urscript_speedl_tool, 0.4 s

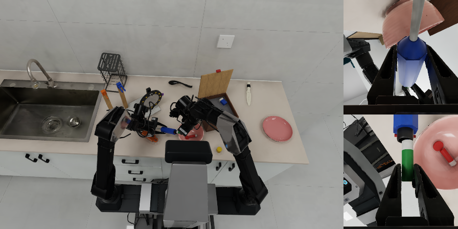R 70 877 445, -28 96 2, 58 16 80, 13. L -27 951 497, 85 53 6, 21 -43 88, 29. Camera 1051, 1 85 53, 100 -2 0

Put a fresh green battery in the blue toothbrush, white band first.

speedl(in_tool([-0.005, 0.002, 0.002, -0.01, -0.02, 0.00]), a=5) # right
rq_move(255) # right
speedl(in_tool([-0.006, 0.000, 0.001, 0.00, 0.00, 0.00]), a=5) # left
rq_move(255) # left
